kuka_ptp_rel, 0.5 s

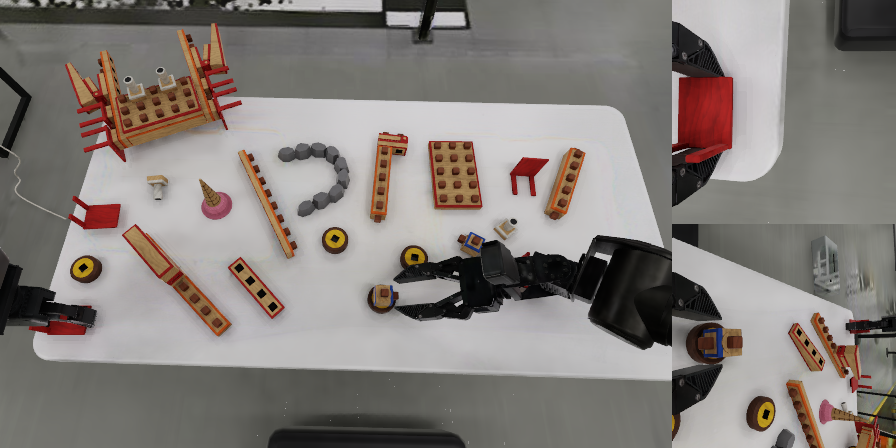R joints -62 -49 104 -89 -45 -12 31, 371 -26 55, -1 85 -53, 100 1 0, 45. L joints 68 118 15 -71 -68 -39 10, 319 570 5, 0 0 -100, -3 100 0, 65. Camera 213 86 740, 39 1 -92, 2 -100 0

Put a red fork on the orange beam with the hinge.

R: PTP_REL {A1 -3.65, A2 -2.82, A3 -0.09, A4 -6.25, A5 1.39, A6 3.09, A7 -0.77}
R: GRIP(45.3)
L: PTP_REL {A1 -6.41, A2 -1.36, A3 -2.21, A4 -4.39, A5 -3.93, A6 -2.02, A7 -0.12}
L: GRIP(24.4)
